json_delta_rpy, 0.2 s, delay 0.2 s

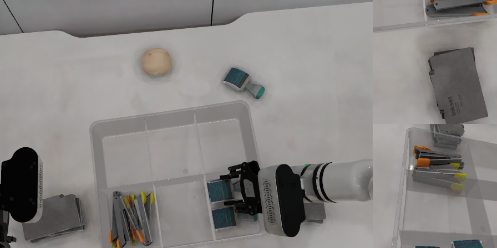R 329 -42 60, 16 61 -77, 97 5 25, 39. L 311 335 96, 0 1 -100, -100 2 0, 62. Camera 162 54 939, 32 -3 -95, -10 -99 0

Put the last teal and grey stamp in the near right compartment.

{"right": {"position": {"x": 1.7, "y": -1.8, "z": 11.2}, "rotation": {"roll": 0.0, "pitch": 0.1, "yaw": -0.1}, "grip": 0.83}, "left": {"grip": 1.00}}
